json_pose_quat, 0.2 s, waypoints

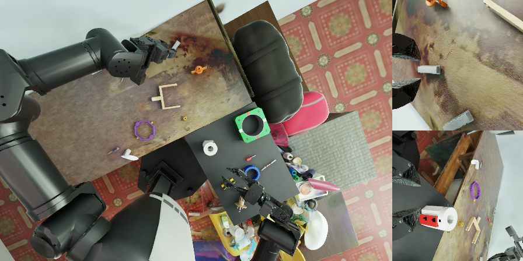R 304 -110 108, -19 84 -50, 98 22 0, 37. L 556 451 59, 50 5 -87, -10 100 0, 31. Camera 416 173 819, -8 -7 -99, 66 -75 0
{"right": {"position": [0.304, -0.110, 0.108], "rotation": [0.389, -0.543, -0.676, -0.312], "gripper": 0.037}, "left": {"position": [0.556, 0.451, 0.059], "rotation": [0.259, -0.048, 0.965, 0.012], "gripper": 0.031}}

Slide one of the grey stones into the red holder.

{"right": {"position": [0.304, -0.109, 0.108], "rotation": [0.390, -0.543, -0.675, -0.312], "gripper": 0.038}, "left": {"position": [0.562, 0.452, 0.048], "rotation": [0.258, -0.049, 0.965, 0.013], "gripper": 0.029}}
